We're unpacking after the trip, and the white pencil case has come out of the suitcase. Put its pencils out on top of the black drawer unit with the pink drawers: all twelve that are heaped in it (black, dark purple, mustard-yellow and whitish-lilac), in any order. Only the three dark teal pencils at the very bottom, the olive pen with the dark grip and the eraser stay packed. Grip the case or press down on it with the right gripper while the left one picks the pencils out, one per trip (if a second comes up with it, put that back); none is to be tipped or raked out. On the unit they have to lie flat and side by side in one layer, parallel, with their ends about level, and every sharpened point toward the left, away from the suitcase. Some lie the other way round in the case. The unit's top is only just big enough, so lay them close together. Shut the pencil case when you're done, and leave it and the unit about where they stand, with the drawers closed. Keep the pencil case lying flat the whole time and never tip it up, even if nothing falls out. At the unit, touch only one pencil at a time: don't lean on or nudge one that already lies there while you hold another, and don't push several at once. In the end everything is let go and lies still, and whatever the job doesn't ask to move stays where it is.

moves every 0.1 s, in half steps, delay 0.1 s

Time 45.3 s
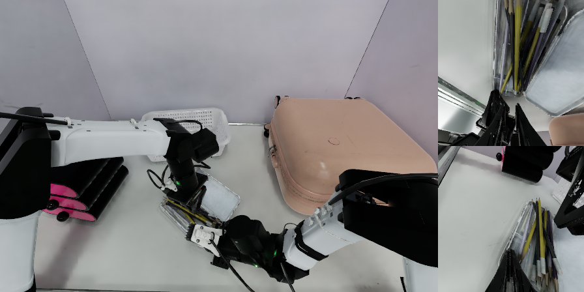C542 R487646316421548539526469591000 L487637330517598486552503585014

R503504499 L539544494497494489500
R503504499 L531522496496494491500
R503504499 L522512490495494492500
R503504499 L515506488493494496500
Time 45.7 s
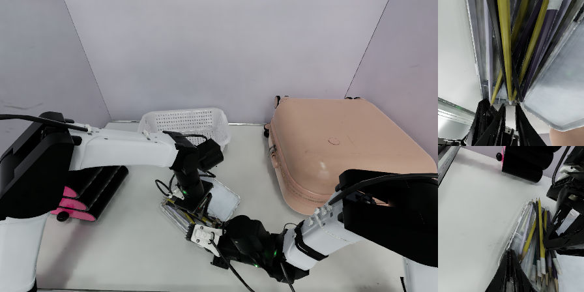C542 R487646316421548539526469591000 L490642331520597488552500586014

R503504499 L510504485492494497500
R503504499 L508504484492496497500
R503504499 L508504484492496497500
R503504499 L508504484492496497500
R503504499 L508504484492496497500
R503504499 L508502484492496497500
R503504499 L508502484492496497500
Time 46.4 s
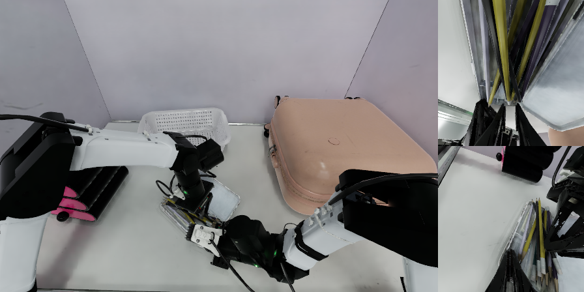C542 R487646316421548539526469591000 L491642331521597488551499586014

R503504499 L508502484494496499500
R503504499 L506502487494496499500
R503504499 L505502489494496499500
R503504499 L505502489494498499500
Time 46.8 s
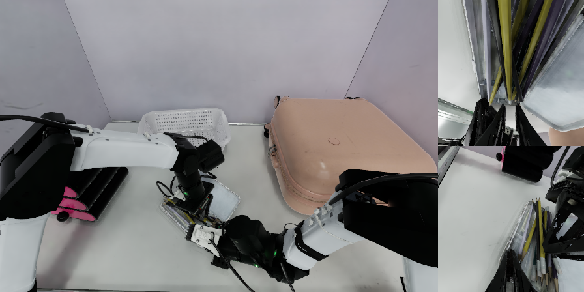C542 R487646316421548539526469591000 L491642330521597488551500586014

R503504499 L504502490494498499500
R503504499 L504502490494498499500
R503504499 L504502490
R503504499 L504502490
R503504499 L504502490
R503504499 L503502492
R503504499 L501502494
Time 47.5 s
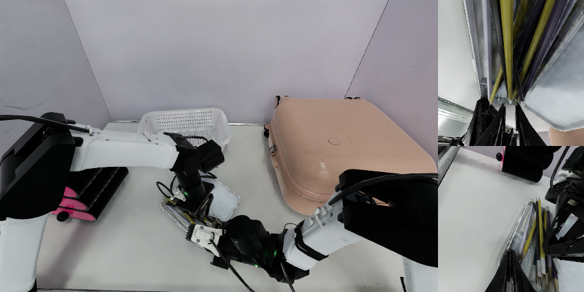C542 R487646316421548539526469591000 L491642330522597486550501586014

R503504499 L500502496
R503504499
R503504499
R503504499 L503508495
R503504499 L504518493498498499500
R503504499 L506522494
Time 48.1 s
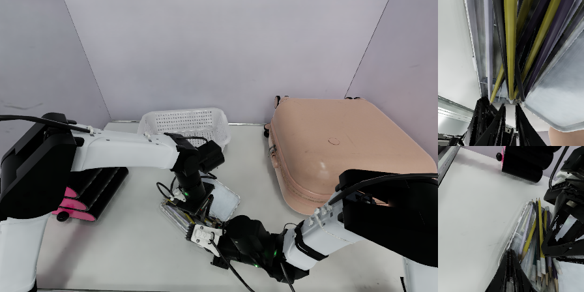C542 R487646316421548539526469591000 L492643329522596485550502587014

R503504499 L506524494
R503504499 L508514498
R503504499 L509508501
R503504499 L506502501
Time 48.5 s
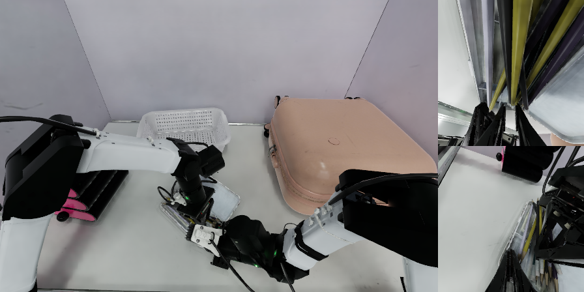C542 R487646316421548539526469591000 L492646328522596485549502587014

R503504499 L505502503
R503504499 L503500502
R503504499 L503500502
R503504499 L503498502
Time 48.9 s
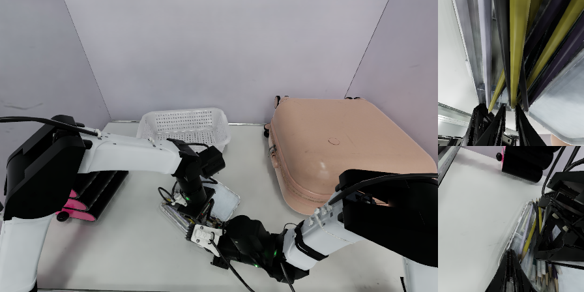C542 R487646316421548539526469591000 L492646328522596485549502587014

R503504499 L503498502
R503504499 L503498502
R503504499 L503498502
R503504499 L503498502
R503504499 L503498502
R503504499
R503504499
R503504499
R503504499
R503504499
R503504499
R503504499 L502498501501500498487
R503504499 L502498501501500498487
R503504499 L502498501501500498495
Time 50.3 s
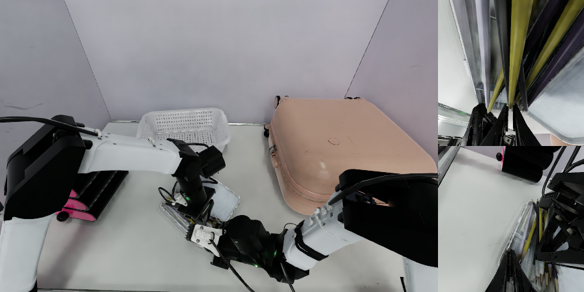C542 R487646316421548539526469591000 L493646329523596485549502587005

R503504499
R503504499
R503504499
R503504499
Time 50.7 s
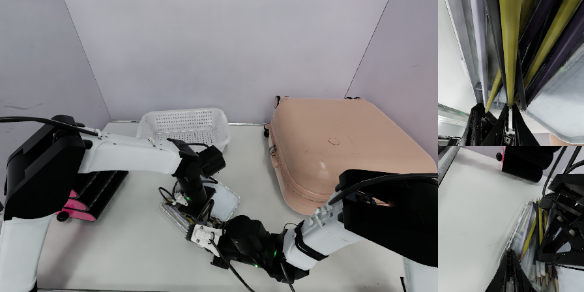C542 R487646316421548539526469591000 L493646329523596485549501587005

R503504499
R503504499 L503472502501500498497
R503504499 L507444507503500495497
R503504499 L503424507503500495497
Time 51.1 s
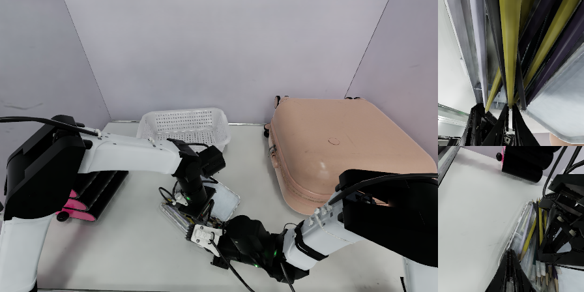C542 R487646316421548539526469591000 L493646329523596485549502587004

R503504499 L499406509504500493497
R503504499 L492386509507500497497
R503504499 L485374509508500503497
R503504499 L463380529518500521497
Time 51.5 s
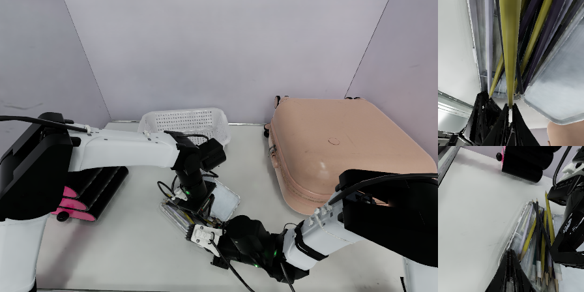C542 R487646316421548539526469591000 L494636329524596486549500587004

R503504499 L437396543525500539497
R503504499 L412426553531500555497
R503504499 L397454558534498566497
R503504499 L411488541523500557497
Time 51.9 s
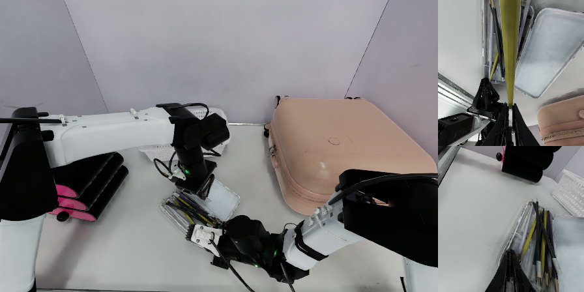C542 R487646316421548539526469591000 L489621336512599499548495588004

R503504499 L430504525512502545497
R503504499 L450524511503502533497
R503504499 L466534509501504524497
R503504499 L476528511501504517497
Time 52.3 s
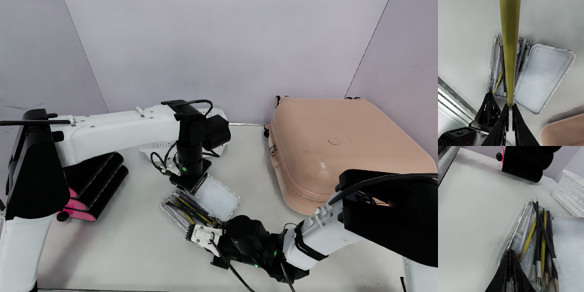C542 R487646316421548539526469591000 L483624338497600503548499588004

R503504499 L480520509500504514497
R503504499 L479512508501504513497
R503504499 L479506508503504511497
R503504499 L481504507504504509497
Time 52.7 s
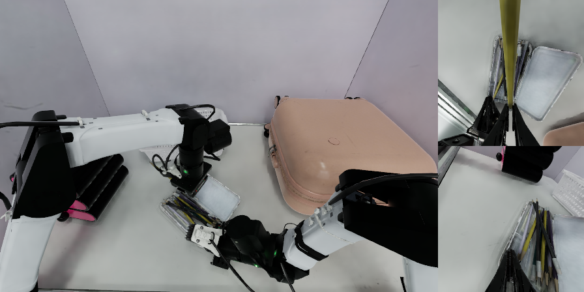C542 R487646316421548539526469591000 L483626338495600502548501588004

R503504499 L481504507504504509497
R503504499 L481504507503504511497
R503504499 L481502507504504509497
R503504499 L481502507504504509497
R503504499 L483502508504504509497
R503504499 L481502507504504509497
R503504499 L481502507504504509497
R503504499 L481502507504504509497
R503504499 L481502507504504509497
R503504499 L478484510505504508497
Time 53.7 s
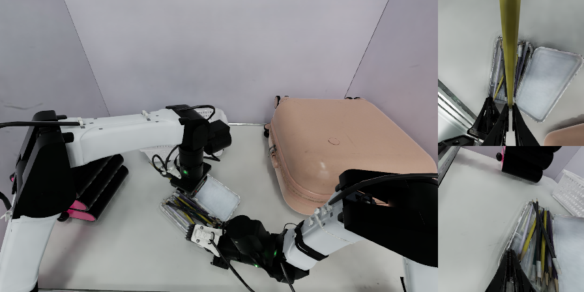C542 R487646316421548539526469591000 L482627338494600502548501588004

R503504499 L474466512504504505497
R503504499 L462426516506500499497
R503504499 L448388522508498491497
R503504499 L426344531517492477497
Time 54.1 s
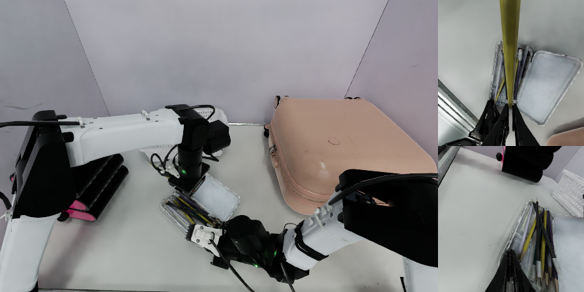C542 R487646316421548539526469591000 L479625339491600502548503588004

R503504499 L409314535522490464497
R503504499 L388312536528488456497
R503504499 L375336530524488454497
R503504499 L362380532520490456497
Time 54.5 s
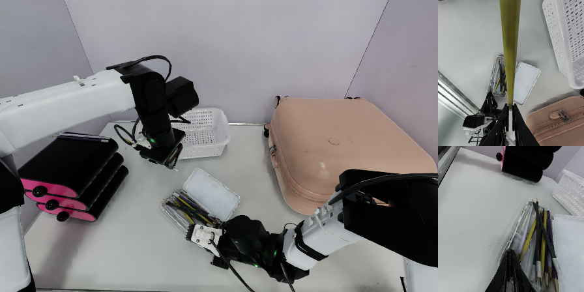C542 R487646316421548539526469591000 L463598346509598516538482591004

R503504499 L362408539520492453497
R503504499 L360436547521494454497
R503504499 L361446552524496454497
R503504499 L363460556526500455497
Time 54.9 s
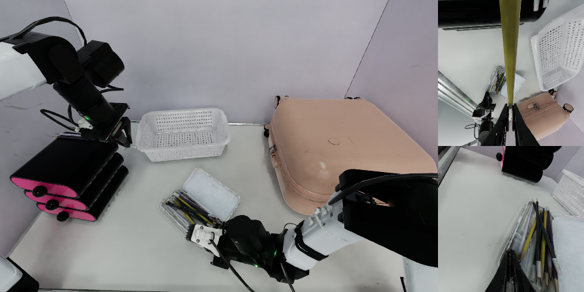C542 R487646316421548539526469591000 L433588353526593525519469593004

R503504499 L366468560525504457497
R503504499 L388496562523510463497
R503504499 L413516563522512469497
R503504499 L463542559517518477497
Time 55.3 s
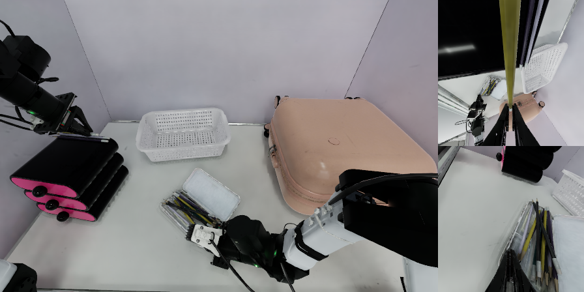C542 R487646316421548539526469591000 L412588360536587533508462592004

R503504499 L492556558512518484497
R503504499 L509542550512516489497
R503504499 L511526542514510492497
R503504499 L508504533516506493497
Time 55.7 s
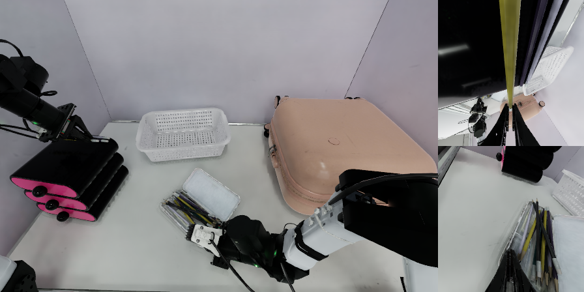C542 R487646316421548539526469591000 L411598365542586529511463592004

R503504499 L507494526513506494497
R503504499 L505492515509506496497
R503504499 L504496505503504499497
R503504499 L504496505
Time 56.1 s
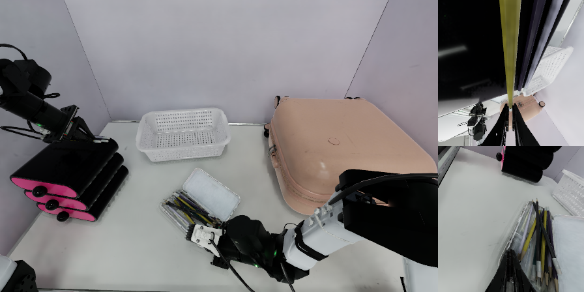C542 R487646316421548539526469591000 L411599365542586530511462592004

R503504499 L504496505
R503504499 L504496505
R503504499 L504496505
R503504499 L504496505
R503504499 L504496505
R503504499 L504496505
R503504499 L502496504
R503504499 L502494504
R503504499 L502494504
R503504499 L502494504
R503504499 L502494504
R503504499 L502494504
R503504499 L504498517508502495497
R503504499 L506502528510502495497
R503504499 L507508530510502495497
